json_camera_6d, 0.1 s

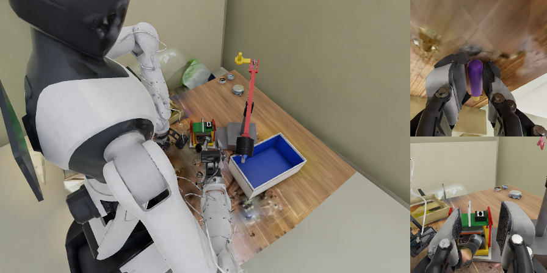R 27 21 835, -4 -93 37, 100 -3 2, 40. L -216 52 1074, -8 56 83, -37 75 -54, 15. Camera 919, 0 -58 -81
{"right": {"position": [0.027, 0.021, 0.835], "rotation": [0.010, -0.369, -0.929, 0.999, -0.033, 0.024], "gripper": 0.040}, "left": {"position": [-0.216, 0.052, 1.074], "rotation": [0.926, 0.347, -0.148, -0.369, 0.754, -0.543], "gripper": 0.015}}

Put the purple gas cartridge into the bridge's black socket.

{"right": {"position": [0.027, 0.021, 0.835], "rotation": [0.009, -0.370, -0.929, 0.999, -0.033, 0.023], "gripper": 0.042}, "left": {"position": [-0.215, 0.043, 1.063], "rotation": [0.930, 0.336, -0.150, -0.361, 0.757, -0.544], "gripper": 0.000}}
